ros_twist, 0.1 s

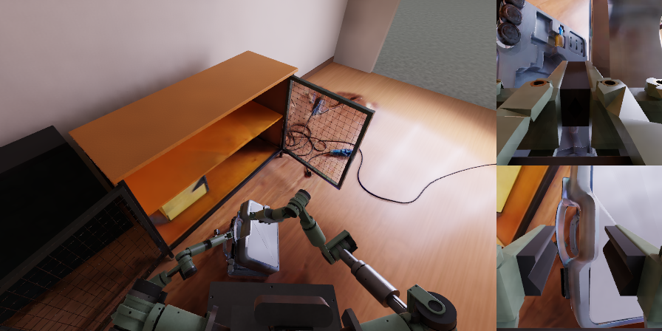R 477 70 422, 36 39 -85, -2 -90 -43, 37. L 471 200 260, 58 -59 -55, -2 -70 72, 0. Camera -97 78 1455, 67 3 -74, 3 -100 -1

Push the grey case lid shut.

right_twist: {linear: {x: 0.000, y: 0.000, z: 0.000}, angular: {x: 0.00, y: 0.00, z: 0.00}}
right_gripper: {position: 0.038}
left_twist: {linear: {x: -0.001, y: 0.033, z: -0.051}, angular: {x: -0.01, y: -0.03, z: 0.01}}
left_gripper: {position: 0.000}
